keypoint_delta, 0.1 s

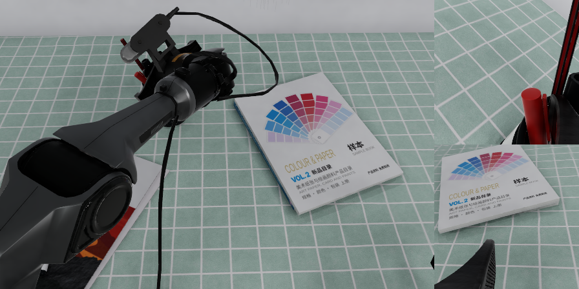R 322 435 158, -15 37 92, 99 10 12, 100. L -122 453 534, -52 52 67, 65 -26 71, 16. Camera 569, 0 79 62, 100 0 0

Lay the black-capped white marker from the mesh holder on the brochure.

R500500500 L498504503488504488509495511
